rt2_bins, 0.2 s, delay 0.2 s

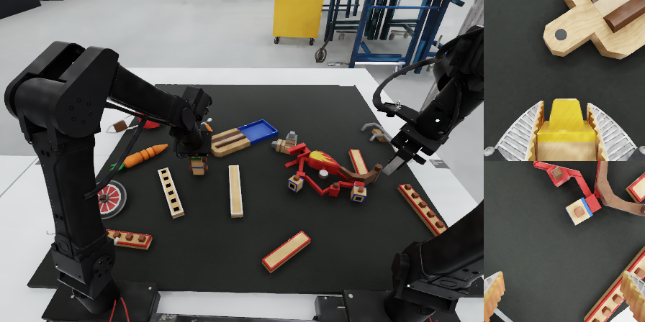R 242 -314 202, 17 18 -97, 72 -69 0, 80. L 417 162 64, 51 0 -86, 1 -100 1, 30. Camera -195 -3 566, 75 4 -66, 4 -100 -1

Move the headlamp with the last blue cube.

0 128 128 128 128 128 128 29 128 128 126 128 128 128 255
